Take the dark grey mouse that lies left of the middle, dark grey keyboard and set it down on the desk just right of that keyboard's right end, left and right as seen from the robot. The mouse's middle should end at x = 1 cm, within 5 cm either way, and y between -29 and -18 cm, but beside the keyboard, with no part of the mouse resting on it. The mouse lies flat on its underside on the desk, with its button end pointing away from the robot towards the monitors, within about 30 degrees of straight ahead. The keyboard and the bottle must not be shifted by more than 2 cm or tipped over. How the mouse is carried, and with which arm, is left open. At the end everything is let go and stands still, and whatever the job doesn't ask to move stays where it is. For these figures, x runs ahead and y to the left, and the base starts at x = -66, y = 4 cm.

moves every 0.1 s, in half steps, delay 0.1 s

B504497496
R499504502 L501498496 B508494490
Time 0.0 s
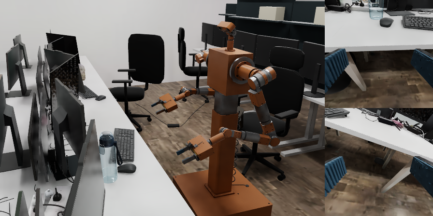C520 R483704795411535471460469586088e616684857 L523704605411537475472499596088e662696644 E500547

R499504502 L501498496 B511491484
L499498496 B514490482
L499498496 B515489480
B515490480
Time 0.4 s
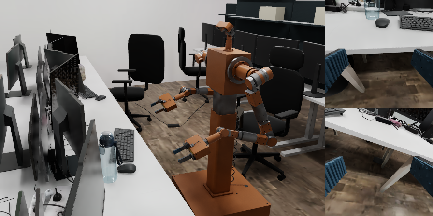C520 R481704800410535474462469587088e616684859 L516704609410538477475499597088e656696644 E500547

B515489480
B515489480
B515489480
B515489480
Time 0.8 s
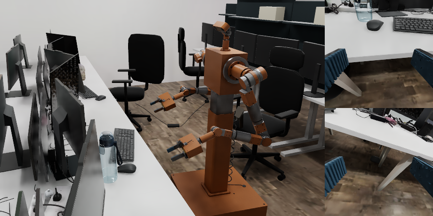C520 R480704805409535477465469588088e616684860 L508704614409538480478499598088e650696644 E500547

B515489480
B515489480
B515490480
B515490479
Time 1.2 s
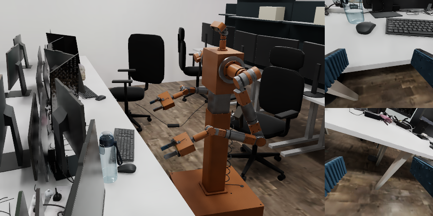C520 R478704812409535481469469590088e617684861 L499704619409538484482499598088e642696644 E500547

B515490479
B515489480
B515489480
B515489480
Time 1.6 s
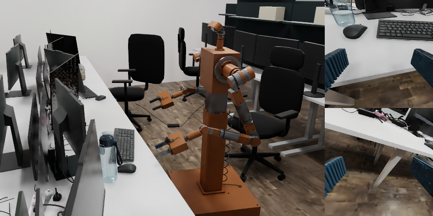C520 R477704819408535484473469591088e618684862 L490704625408538488486499599088e634696644 E500547

B515489480
B515489479
B515489479
B515490479
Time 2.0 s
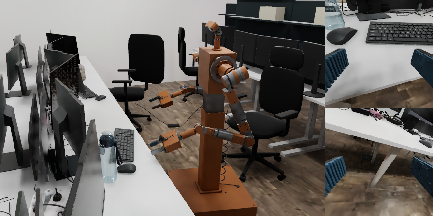C520 R476704825407535488476469592088e618684863 L481704632408538491490499600088e626696645 E500547

B515490480
B515490480
B515489480
B515489480
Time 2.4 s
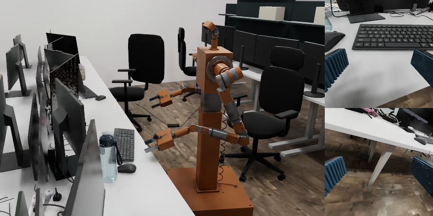C520 R476704832407535492480469593088e619684864 L473704638407538495494499600088e618696646 E500547

B515489480
B512492485
B508495491
hold
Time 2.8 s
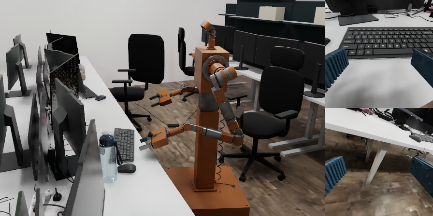C520 R475704838407535495483469593088e620684865 L466704645407538498498499600088e611696647 E500547

hold
hold
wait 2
L500496490500500494500
L499494478498502490500
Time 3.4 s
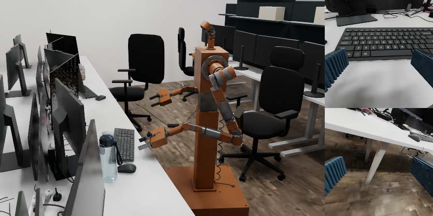C520 R475704839407535496484469594088e620684865 L465705645408539499498499600088e609696646 E500547

L495486474498504490500
L495488472498502488500
L495488472498502490500
L495490478500502492500
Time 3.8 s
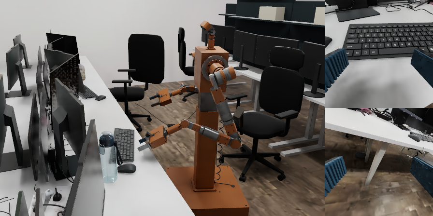C520 R475704839407535496484469594088e620684865 L465703640412547500500499600088e604696635 E500547

L497490476498502490500
L497490474498502488500
L495490474498502490500
L495490472498502490500
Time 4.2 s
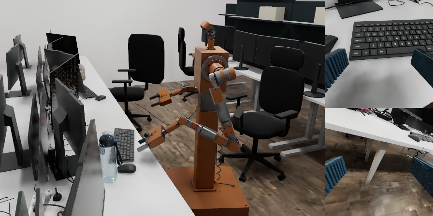C520 R475704839407535496484469594088e620684865 L464702635416555501501500600088e597694624 E500547

L495492472498502488500
L495490476498502490500
L495490474498502492500
L495494472500502490500
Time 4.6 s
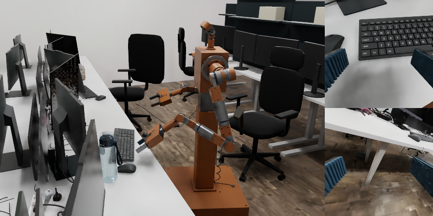C520 R475704839407535496484469594088e620684865 L464701630421561502503500600088e591691614 E500547

L495494470498502488500
L495492470498502488500
L495492472498502490500
L497494474498502492500
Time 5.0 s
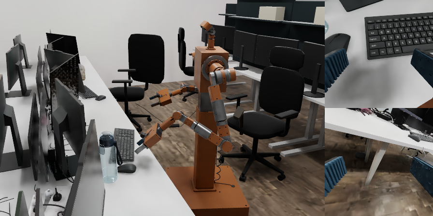C520 R475704839407535496484469594088e620684865 L463699624427568504505500600088e585686604 E500547

L497496476498502490500e478472457
L497496472498502488500
L495496470498502488500
L495498472498502490500
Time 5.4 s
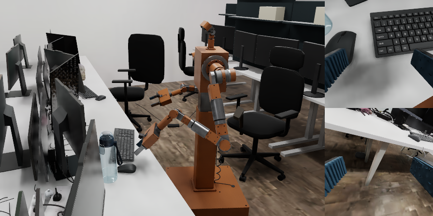C520 R475704839407535496484469594088e620684865 L463699619433574504507500600088e579680596 E500547

L495496470498502490500
L497496474498500490500
L497496474498500490500
L497500474500502488500
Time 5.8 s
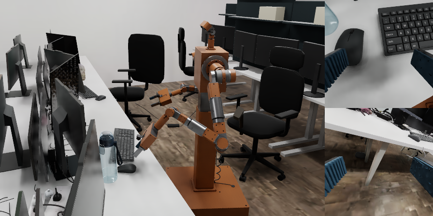C520 R475704839407535496484469594088e620684865 L462699613439579504507500600088e575675590 E500547

L495500470498502488500
L495500470498502490500
L497500476498502490500
L497500478498502492500
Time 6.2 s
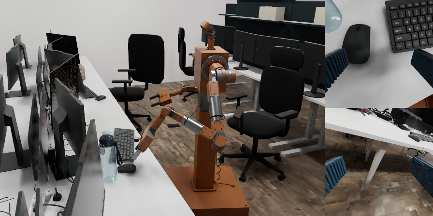C520 R475704839407535496484469594088e620684865 L462700607446584505509500600088e570669585 E500547

L497498484500502494500
L499500484500500494500
L497502484
L499502484498502496500
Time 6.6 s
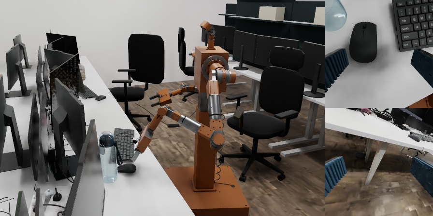C520 R475704839407535496484469594088e620684865 L461700604451587505509500600088e568666582 E500547

L501502486
L496500488500500496500
L498502490
L498500490500500498500
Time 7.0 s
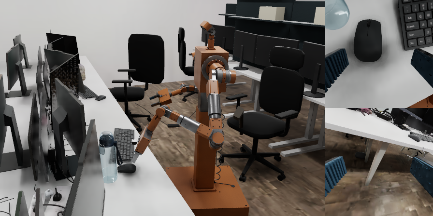C520 R475704839407535496484469594088e620684865 L461700601453588505510500600088e566664581 E500547

L500502492500500496500
L498502492
L498500492498502498500
L500502492
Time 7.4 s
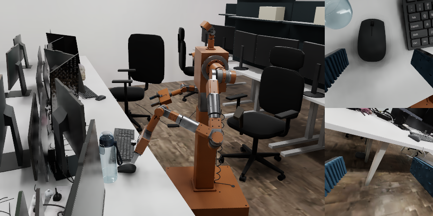C520 R475704839407535496484469594088e620684865 L461700599455589505510500600088e565663580 E500547

L498502492500500498500
L498502492500500496500
L498500490
L498500490
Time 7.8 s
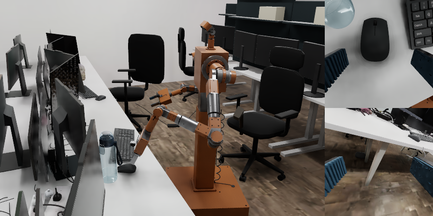C520 R475704839407535496484469594088e620684865 L461701597457590505510500599088e564662579 E500547

L500502492500500498500
L500502494500500496500
L498500496
hold
